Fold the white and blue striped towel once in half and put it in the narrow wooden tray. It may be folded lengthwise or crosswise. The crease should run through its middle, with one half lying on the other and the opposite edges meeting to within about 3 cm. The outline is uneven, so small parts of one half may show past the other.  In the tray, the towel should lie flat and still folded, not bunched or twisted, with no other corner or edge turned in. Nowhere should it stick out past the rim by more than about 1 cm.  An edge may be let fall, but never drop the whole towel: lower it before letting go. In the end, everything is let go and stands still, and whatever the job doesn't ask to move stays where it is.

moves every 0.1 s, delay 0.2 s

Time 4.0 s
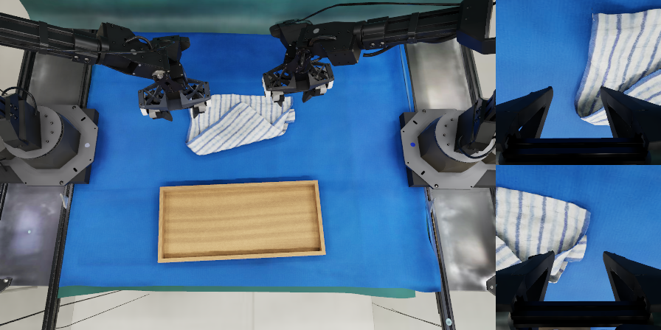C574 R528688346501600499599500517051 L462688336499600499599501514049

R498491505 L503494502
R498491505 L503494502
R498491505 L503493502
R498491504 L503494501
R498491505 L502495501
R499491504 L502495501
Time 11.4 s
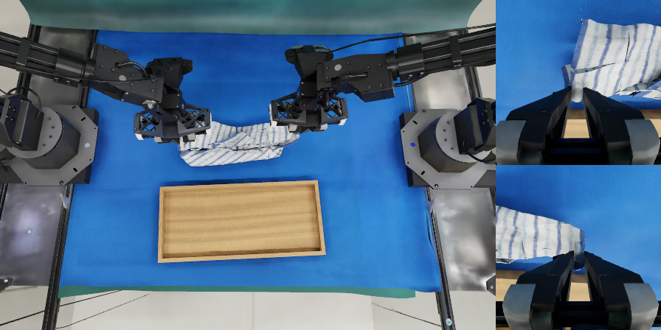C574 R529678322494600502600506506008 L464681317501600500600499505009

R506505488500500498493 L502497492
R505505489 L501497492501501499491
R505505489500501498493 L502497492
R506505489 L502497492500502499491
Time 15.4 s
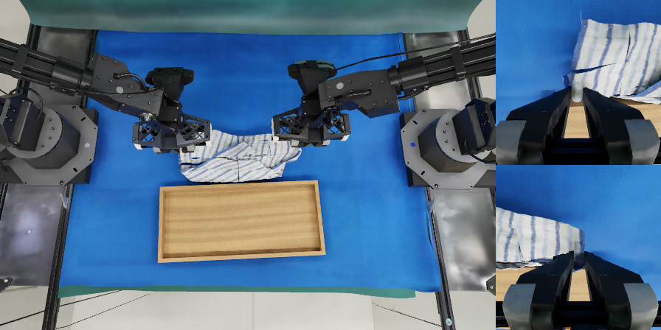C574 R530679315496600503600504504008 L464680312502600501600498503009

R501507489519499498493 L497508490520502503491
R500506488515498499493 L497507488516502503491
R500504489510498499493 L497506489511502503491
R500503491507499499493 L497504491507501503491
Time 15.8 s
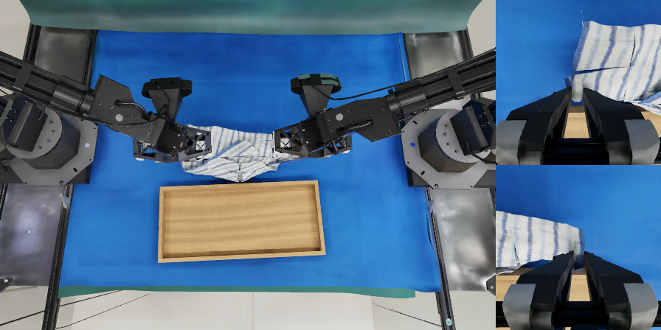C574 R531680311498598520600501503008 L465680309502598521600497504009

R500503495504500499493 L496504495505501503491
R500502495 L496504495503501503491
R500502494 L497504494
R501502492 L497504493
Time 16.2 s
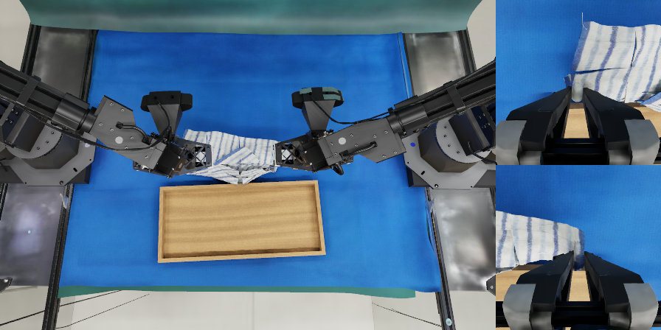C574 R531681308497596527600501504008 L465680306501596528600498503009

R501502492 L497504492
R500502493 L496504493
R500502496 L496504496
R500503497 L496504498
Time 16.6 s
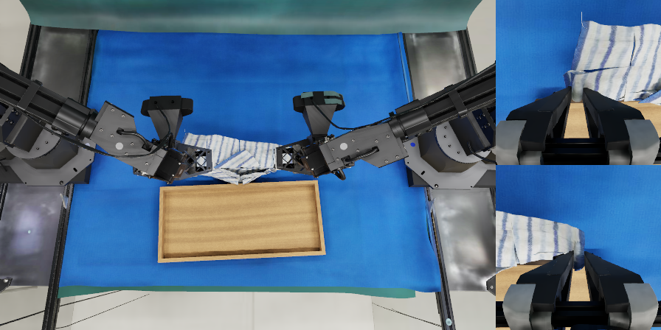C574 R531680306497596528600502504008 L465679304501596529600498503009

R500502499 L497504499
R500503499 L496505500
R500503499 L497504500
R501503499 L497503500
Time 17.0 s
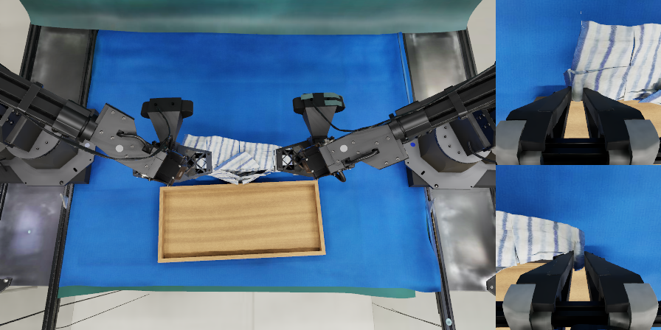C574 R531680305497596528600502504008 L465679303501596529600498502009

R500503499 L497504500
R500503499 L497504500
R500503499 L497504500
R500502499 L497503500
R501503499 L497503500
R500503499 L497503500
R501503500 L497503500
R501503499 L497503500
R500502499 L497503500
R501503500 L497502500
R501503499 L497502500
R501503499 L497502500
R500502499 L498502500
R501503499 L498502500
R501503500 L498502500
R501503499 L497502500
R501503499 L498502500
R500502499 L498502500
R501503499 L498502500
R502504491 L498503492499500501491
R502505483499500498493 L499503484
R502506476498500498493 L499505476498500500491
R503507473497500498493 L500506473497501500491
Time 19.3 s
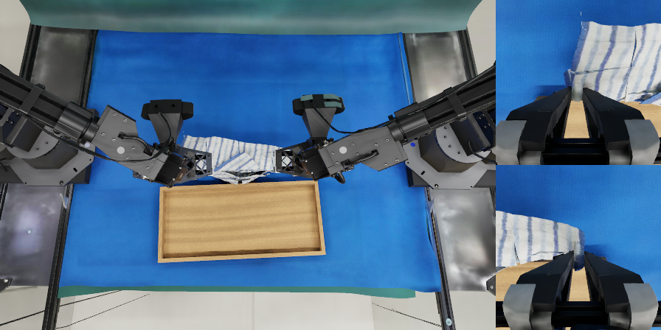C574 R531680304497596528600502504008 L465680302500596529600499503009

R504508472 L500506471
R504509470 L501507470
R504510469 L501508469
R503509470 L500508470
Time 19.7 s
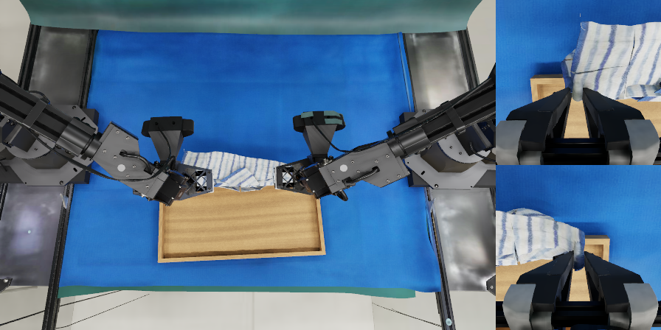C574 R531682295498597525600501504008 L465682293500596526600499502009

R503509471 L499508471
R503510472 L499509472
R503510474 L500508474
R503510475 L499509475
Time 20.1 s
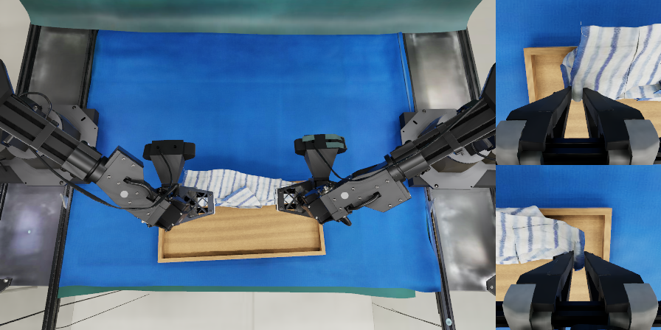C574 R532685285498597525600501504008 L466685283500597526600499502009

R503510478 L499508478
R503509480 L499507480
R503507484 L499506484
R503505487 L499504487
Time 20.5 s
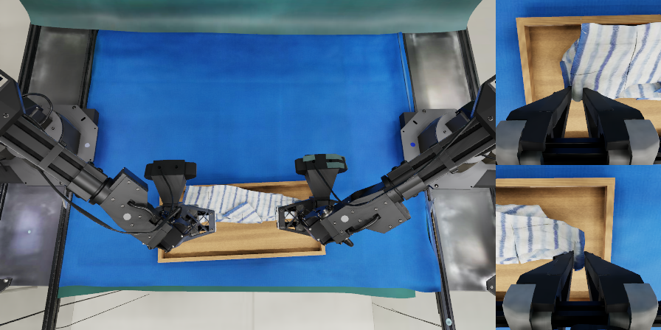C574 R533688277498597525600501504008 L466688275500596526600499502009

R502503491500500499516 L498503490499500501515
R502502494500499499516 L497502493499500501515
R502502497500499499512 L498501496500500500511
hold
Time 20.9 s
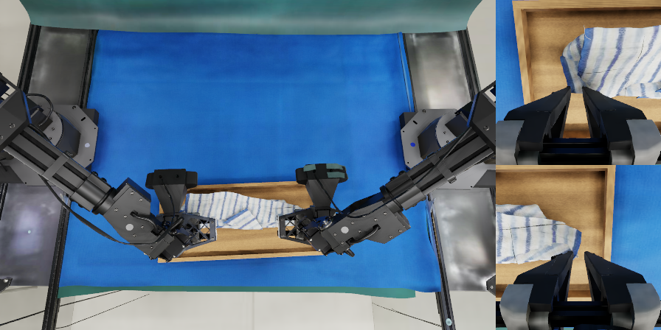C574 R533689273499597525600500504016 L466689271499597526600500503016

R498500500 L502499500
L502498500
R498501500 L502498500
R499493501 L501490499
